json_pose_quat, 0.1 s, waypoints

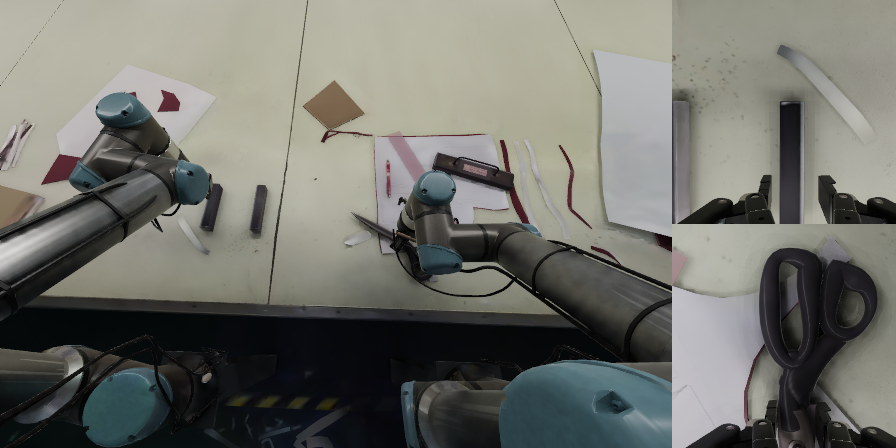R 399 -199 17, 0 1 -100, -79 62 0, 33. L 493 391 100, 0 0 -100, 0 100 0, 42. Camera 114 -17 782, 40 2 -92, 3 -100 0
{"right": {"position": [0.399, -0.199, 0.017], "rotation": [0.002, -0.439, 0.899, 0.002], "gripper": 0.033}, "left": {"position": [0.493, 0.391, 0.100], "rotation": [0.001, 0.001, 1.000, -0.002], "gripper": 0.042}}

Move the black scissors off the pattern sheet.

{"right": {"position": [0.399, -0.199, 0.029], "rotation": [0.002, -0.437, 0.899, -0.001], "gripper": 0.000}, "left": {"position": [0.493, 0.392, 0.100], "rotation": [-0.001, 0.004, 1.000, -0.002]}}
